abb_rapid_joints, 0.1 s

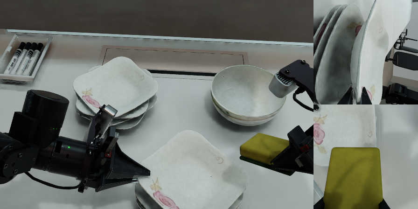R joints 9 81 81 -75 -26 -33, 269 -188 201, 13 48 -87, 72 -65 -24, 47. L joints -25 93 44 8 51 -51, 281 23 103, 8 -91 -40, 0 -40 92, 9. Camera -25 -28 609, 67 5 -74, 8 -100 0
T_ROB_R: MoveAbsJ [8.8,81.1,80.5,-74.7,-26.4,-33.2], vmax, fine, tool0;
T_ROB_R: g_MoveTo 47.0;
T_ROB_L: MoveAbsJ [-25.4,93.1,43.6,8.5,51.4,-51.2], vmax, fine, tool0;
T_ROB_L: g_MoveTo 9.1;

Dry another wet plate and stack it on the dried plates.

T_ROB_R: MoveAbsJ [8.5,81.6,81.2,-76.8,-27.1,-34.5], vmax, fine, tool0;
T_ROB_R: g_MoveTo 2.4;
T_ROB_L: MoveAbsJ [-25.5,93.2,43.9,8.6,53.6,-50.7], vmax, fine, tool0;
T_ROB_L: g_MoveTo 0.0;
